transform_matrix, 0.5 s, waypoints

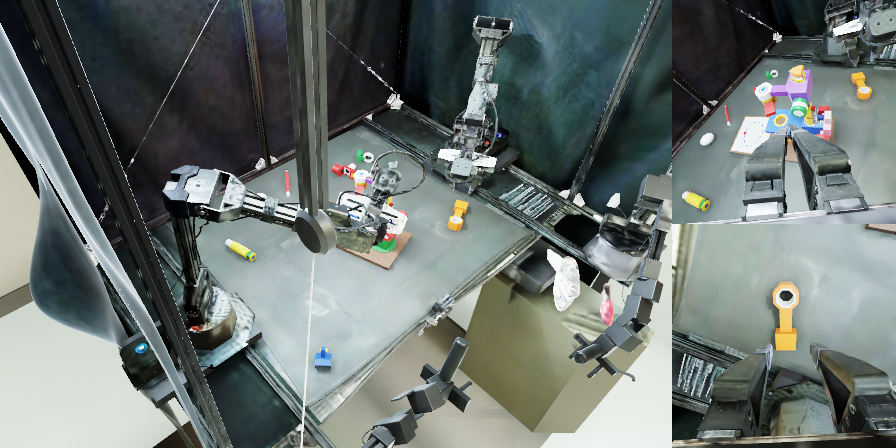R -125 -289 113, -10 8 -99, 88 46 -5, 39. L -109 59 269, 61 -71 -35, -79 -55 -26, 0. Camera -682 661 1017, 54 -46 -71, -66 -75 0
right matrix: -0.456 0.885 -0.098 -0.125 0.882 0.464 0.082 -0.289 0.118 -0.049 -0.992 0.113; gripper: 0.039
left matrix: 0.004 -0.793 0.610 -0.109 -0.436 -0.550 -0.712 0.059 0.900 -0.263 -0.348 0.269; gripper: 0.000

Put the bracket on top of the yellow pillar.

right matrix: -0.454 0.889 -0.052 -0.127 0.884 0.457 0.096 -0.298 0.109 -0.003 -0.994 0.079
left matrix: 0.004 -0.794 0.608 -0.109 -0.436 -0.549 -0.713 0.059 0.900 -0.262 -0.348 0.269
